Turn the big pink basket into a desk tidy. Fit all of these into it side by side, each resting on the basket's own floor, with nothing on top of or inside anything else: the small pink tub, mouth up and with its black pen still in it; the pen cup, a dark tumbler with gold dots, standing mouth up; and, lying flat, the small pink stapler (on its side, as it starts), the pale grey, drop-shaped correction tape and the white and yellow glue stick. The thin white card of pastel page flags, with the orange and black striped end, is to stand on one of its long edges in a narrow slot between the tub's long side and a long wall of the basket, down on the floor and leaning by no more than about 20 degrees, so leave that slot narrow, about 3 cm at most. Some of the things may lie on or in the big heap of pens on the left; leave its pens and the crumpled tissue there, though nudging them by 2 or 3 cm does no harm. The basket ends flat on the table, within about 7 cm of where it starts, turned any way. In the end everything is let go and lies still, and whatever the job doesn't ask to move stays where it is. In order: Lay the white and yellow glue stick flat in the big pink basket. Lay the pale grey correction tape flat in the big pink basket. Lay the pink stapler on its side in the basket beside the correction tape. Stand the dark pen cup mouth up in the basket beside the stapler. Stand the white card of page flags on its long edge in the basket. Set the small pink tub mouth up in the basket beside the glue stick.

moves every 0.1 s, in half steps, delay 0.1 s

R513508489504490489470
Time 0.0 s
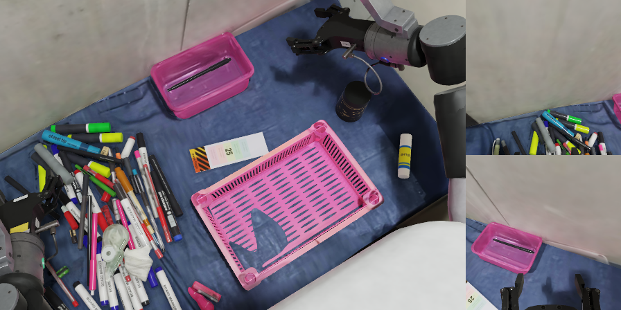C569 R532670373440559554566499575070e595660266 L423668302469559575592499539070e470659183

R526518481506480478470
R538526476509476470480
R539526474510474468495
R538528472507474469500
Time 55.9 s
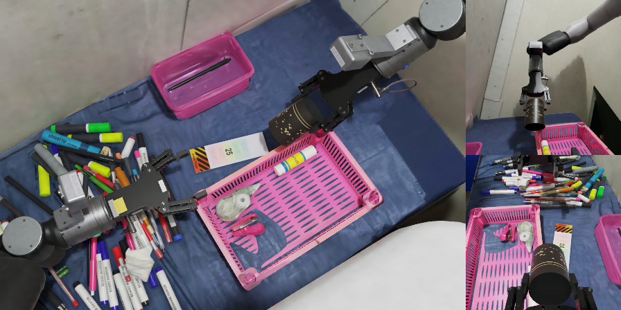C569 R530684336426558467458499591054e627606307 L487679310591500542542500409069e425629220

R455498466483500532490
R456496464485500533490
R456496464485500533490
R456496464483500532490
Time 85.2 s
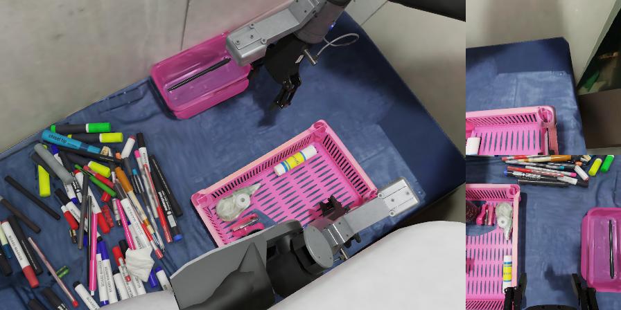C569 R514681347464591479449500586062e607599324 L555707300546578543552516416006e453644238

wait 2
L501478498
L503456495
L506442494
L503442495
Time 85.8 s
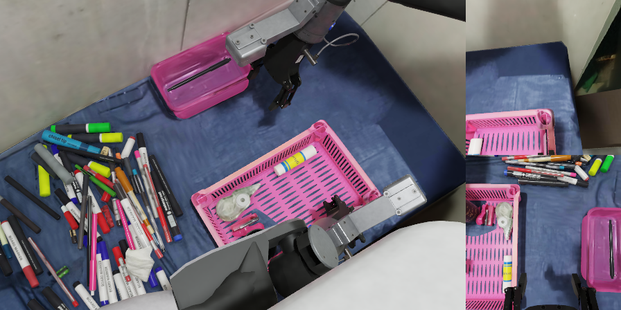C569 R514681347464591479449500586062e607599324 L556700299546578543552515416006e451644237

L471462494
L439482493
L418496493
L448496497e453468493
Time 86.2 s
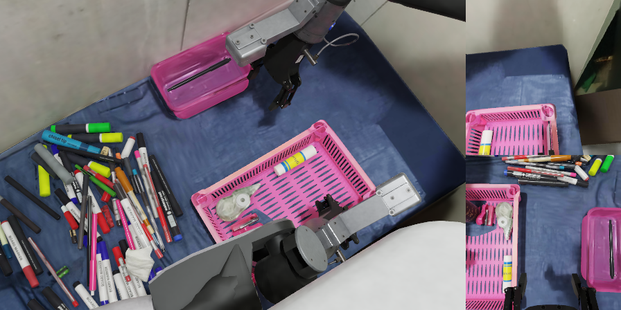C569 R514681347464591479449500586062e607599324 L547694297546578543552515416006e445641235

L448496497e453466493
L437494492
L419496491
L449498495
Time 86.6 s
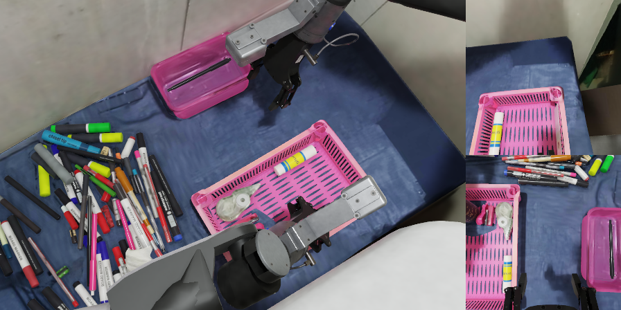C569 R514681347464591479449500586062e607599324 L536693295546577543552515416006e435634231

L448498494
L439494489
L419494491
L448496494
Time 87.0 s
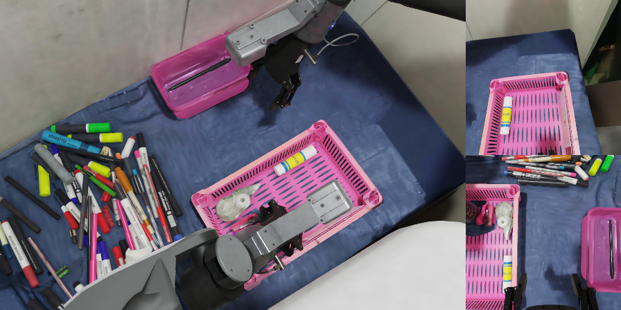C569 R514681347464591479449500586062e607599324 L525692294547577543552515416006e427628225

L448498494
L439494489
L419494491
L447496496
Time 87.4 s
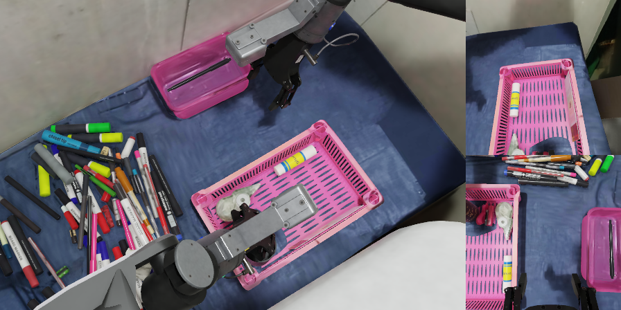C569 R514681347464591479449500586062e607599324 L514690292547577543552515416006e420621218

L448498494
L439494489
L419496491
L447498496e487482459
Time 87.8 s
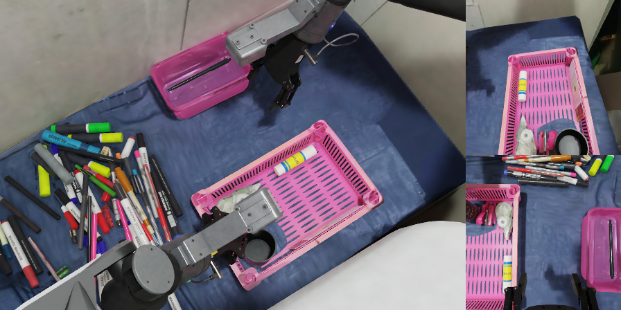C569 R514681347464591479449500586062e607599324 L503689290547577543552515416006e416615210

L448496494e490484459
L438494491
L419492491
L445496497
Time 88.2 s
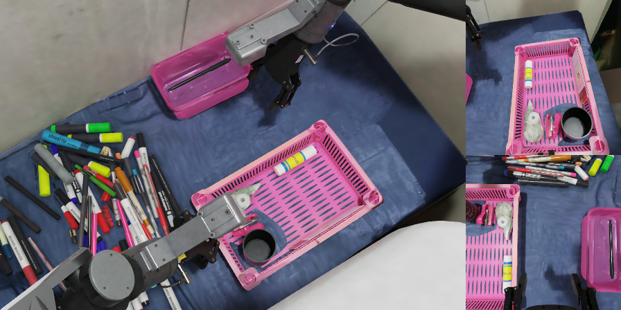C569 R514681347464591479449500586062e607599324 L492688289547577543552515416006e413610201

L447498496
L438496491
L416496489
L445498495
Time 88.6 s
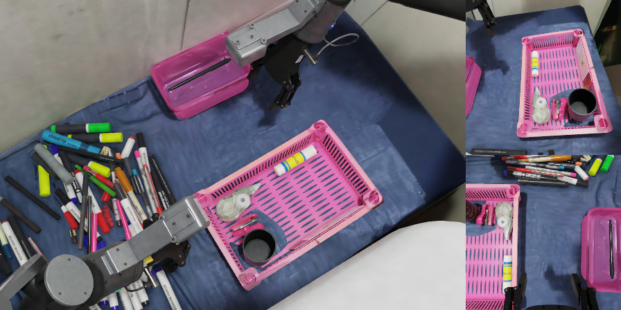C569 R514681347464591479449500586062e607599324 L480687287547577543552515416006e412605194

L445496495
L438494491
L417494490
L446496493
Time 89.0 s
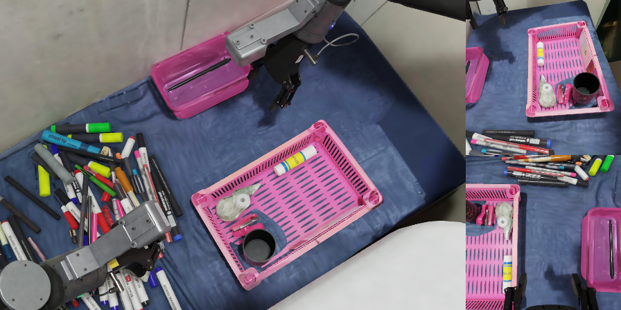C569 R514681347464591479449500586062e607599324 L469686285547577542552515416006e413601188

L445496495
L437494492
L416492492
L447494496
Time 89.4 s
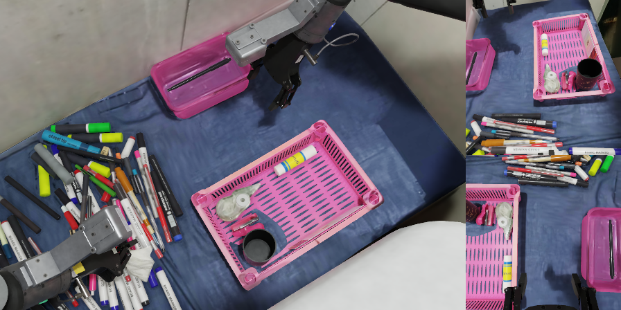C569 R514681347464591479449500586062e607599324 L458685283547578542552515416006e413599183

L445494497e506502483
L437492492e506502483
L422496490
L447498491
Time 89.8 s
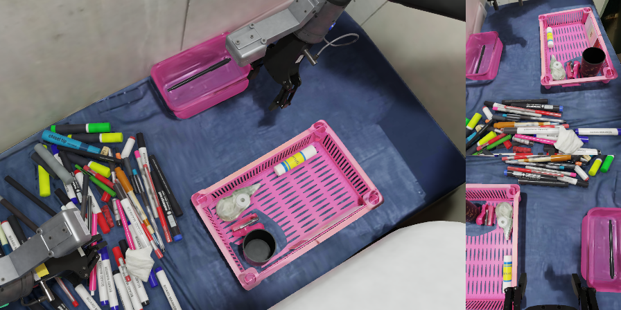C569 R514681347464591479449500586062e607599324 L447683282547577543552515416006e414598180

L456496495
L461494495
L458496496
L465496495
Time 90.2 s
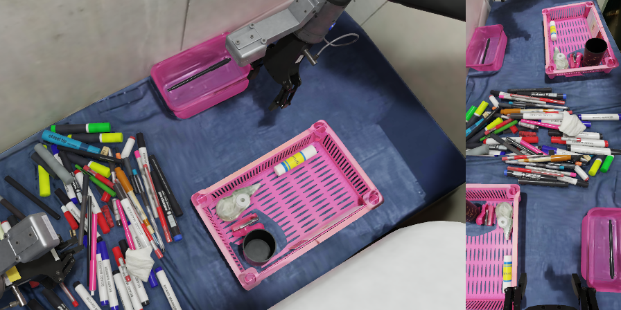C569 R514681347464591479449500586062e607599324 L440683281546578543552515416006e414598179

L472496497
L478496498
L480496498
L480496498
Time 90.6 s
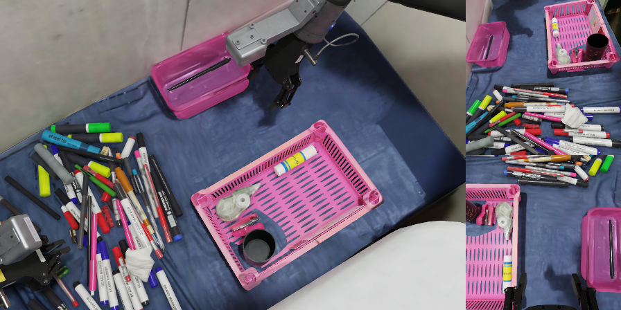C569 R514681347464591479449500586062e607599324 L436683280546578543552515416006e414597178

L480498498
L480498498
L487498499
L491498499
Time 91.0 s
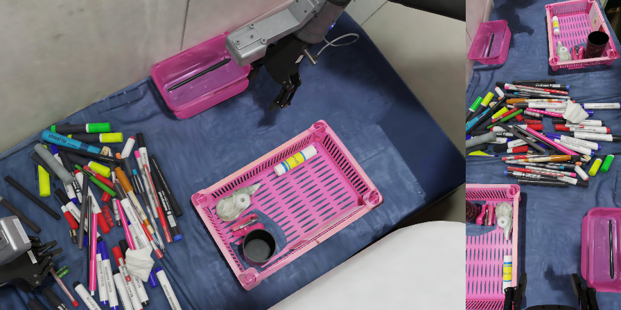C569 R514681347464591479449500586062e607599324 L433682280546578543552515416006e414597178

L496498500
L496498500
L496498500
hold
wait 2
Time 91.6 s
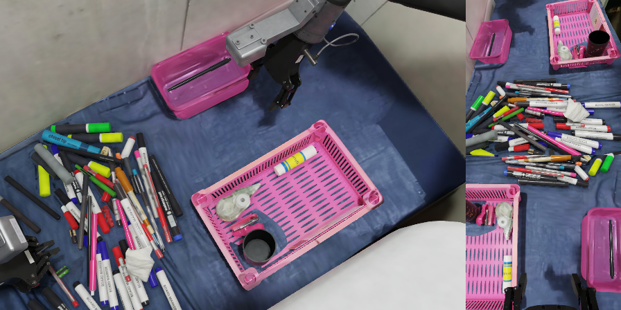C569 R514681347464591479449500586062e606600324 L432682280546578543552516416006e414597178

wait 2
R482522515507502497466
R465542528513502494466
R461544523511502493478
R461546523512502491494
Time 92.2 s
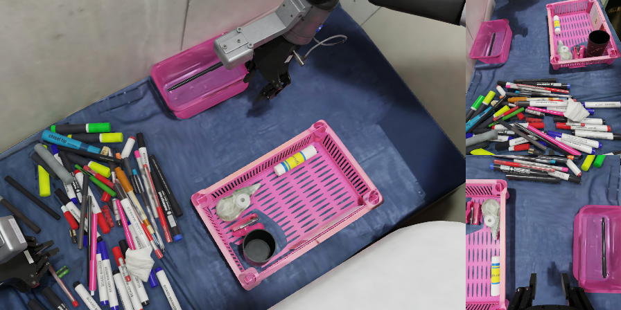C569 R509686352466593486451495587030e600601326 L432682280546578543552516416006e414597178

R460548527514502492500
R462546521513502494500
R475532515510502495500
R479526511508500495500
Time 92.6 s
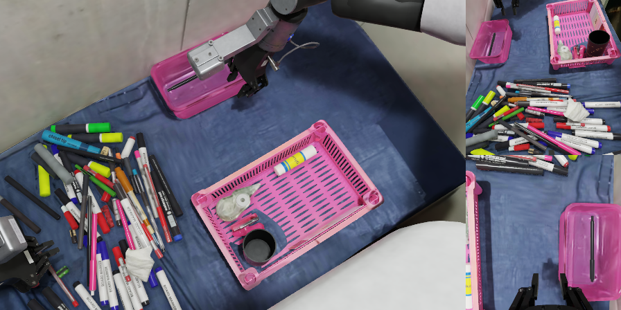C569 R502694357470595495452489587029e592604328 L432682280546578543552516416006e414597178

R480524514508500495500
R482524510505502496500
R484520507504502498500
R489516507504500498500
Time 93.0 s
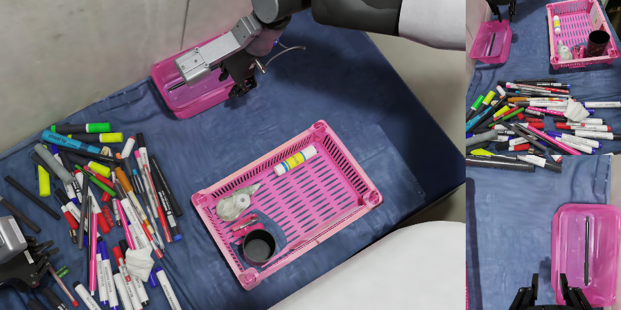C569 R498698359472596500453486587029e587606329 L432682280546578543552516416006e414597178

R492514505504500498500
R492512505
R492512505502500497500
R492512505504500498500
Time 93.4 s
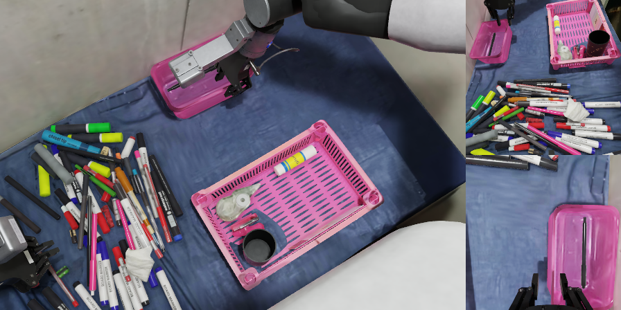C569 R497700361473596502453485587029e584607329 L432682280546578543552516416006e414597178

R491512504
R496508502
R500504500
hold
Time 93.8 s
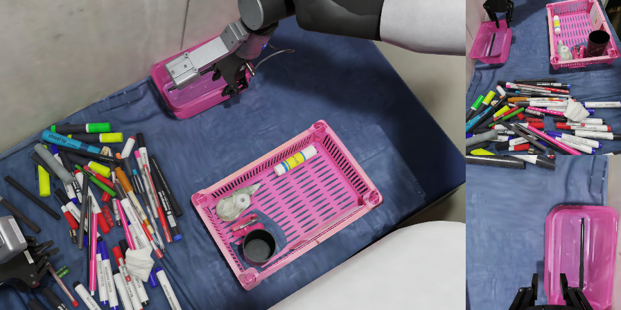C569 R496701361473596503453484587029e582608329 L432682280546578543552516416006e414597178

hold
R496522502
R491536504
R490542501
R494524499
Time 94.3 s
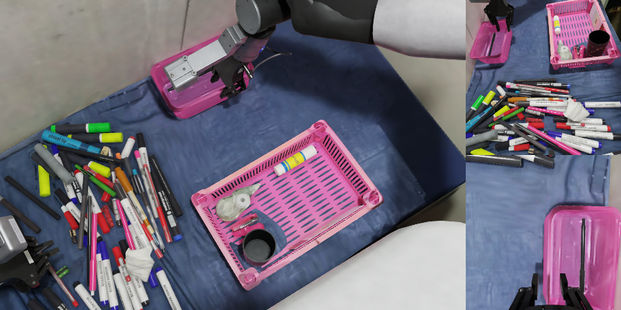C569 R494706362473596503453484587029e580610329 L432682280546578543552516416006e414597178

R496520500
R493520503
R495522501
R496518500
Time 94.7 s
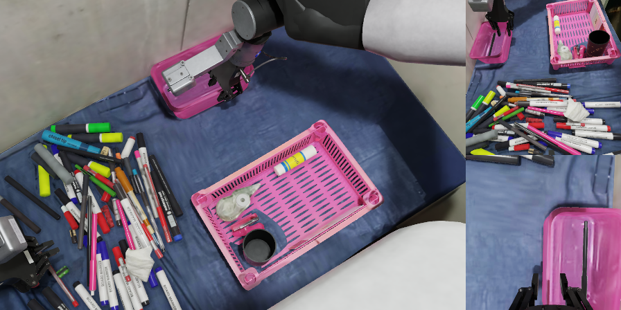C569 R493709363473596503453484587029e577612328 L432682280546578543552516416006e414597178

R496516500
R496514500
R497514501
R497514501
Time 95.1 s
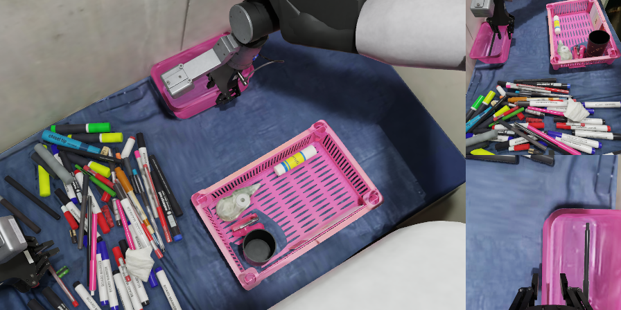C569 R492712363473596503453484587029e575613328 L432682280546578543552516416006e414597178

R498510499
R498504499
hold
hold
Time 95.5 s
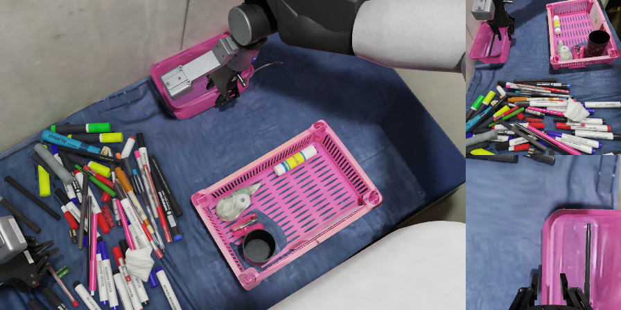C569 R492713363474596503453484587029e574614328 L432682280546578543552516416006e414597178

R500502500501500498472
R500502500501500498472
R501500498500500500484
R500500500
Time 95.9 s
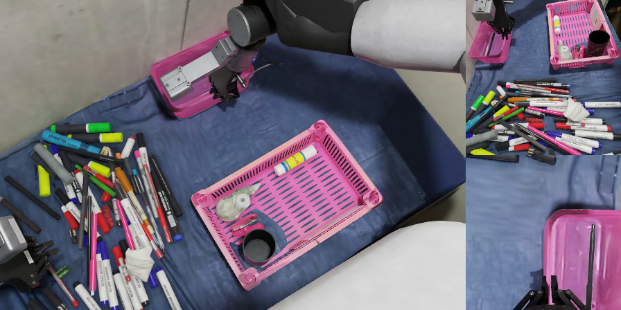C569 R492713363474597503452485587003e574614328 L432682280546578543552516416006e414597178

hold
hold
hold
hold
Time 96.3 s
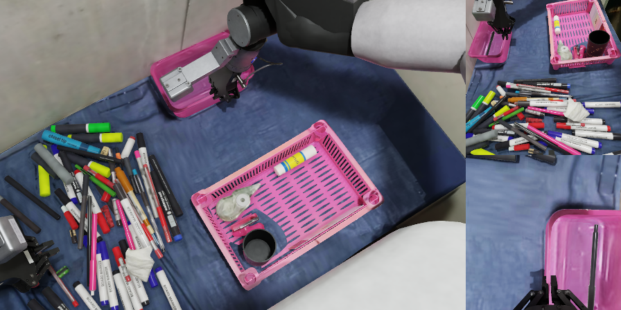C569 R492713362474597503452485587002e575613328 L432682280546578543552516416006e414597178

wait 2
R509466489
R516434477
R524432463500498500500
R533448452498498499500
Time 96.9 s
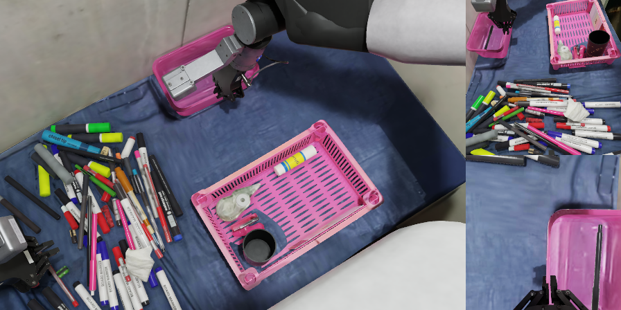C569 R495704359474597504453484587002e582610328 L432682280546578543552516416006e414597178

R540462445
R542470446497498498500
R544480442494498499500
R547484442494498499500e556500485
